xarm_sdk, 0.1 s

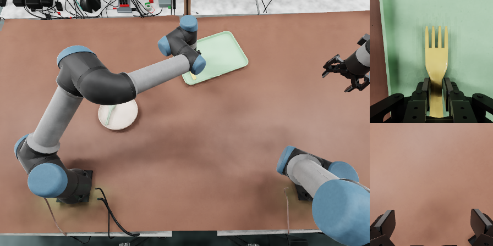R 334 -529 317, 4 1 -100, -66 -75 -3, 85. L 635 10 29, 0 0 -100, 36 -93 0, 15. Camera -102 21 1029, 37 1 -93, -1 -100 -2
right.set_servo_cartesian([334.0, -528.7, 316.9, -178.2, -1.4, -41.4])
right.set_gripper_position(849)
left.set_servo_cartesian([635.3, 10.1, 29.1, 180.0, 0.1, 21.4])
left.set_gripper_position(154)

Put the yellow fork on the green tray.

right.set_servo_cartesian([334.0, -528.7, 316.8, -178.2, -1.4, -41.4])
left.set_servo_cartesian([635.3, 10.1, 26.6, 179.9, 0.1, 21.4])
left.set_gripper_position(274)
